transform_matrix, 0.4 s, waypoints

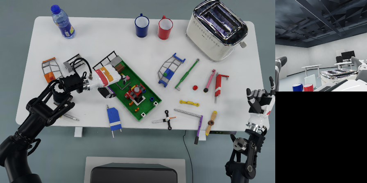R 463 -467 256, 78 35 52, 48 -86 -15, 105, tips -6 68 201, -8 195 210, -16 119 145, -37 123 145, -55 128 144. L 448 81 181, -18 -34 -92, 74 -67 11, 54, tips -16 108 186, -13 188 188, 1 134 131, 21 141 129, 39 150 128. Camera 182 -12 1023, 29 1 -96, 4 -100 0
right matrix: -0.393 0.484 0.782 0.463 -0.365 -0.862 0.351 -0.467 0.844 -0.147 0.515 0.256; gripper: 0.105; thumb: -0.006 0.068 0.201; index: -0.008 0.195 0.210; middle: -0.016 0.119 0.145; ring: -0.037 0.123 0.145; little: -0.055 0.128 0.144
left matrix: 0.654 0.736 -0.177 0.448 0.659 -0.668 -0.345 0.081 -0.372 0.109 -0.922 0.181; gripper: 0.054; thumb: -0.016 0.108 0.186; index: -0.013 0.188 0.188; middle: 0.001 0.134 0.131; ring: 0.021 0.141 0.129; little: 0.039 0.150 0.128

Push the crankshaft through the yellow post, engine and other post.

right gripper: 0.104
left matrix: 0.578 0.815 0.039 0.409 0.803 -0.560 -0.204 0.189 -0.145 0.149 -0.978 0.193; gripper: 0.060; thumb: -0.016 0.109 0.186; index: -0.013 0.187 0.188
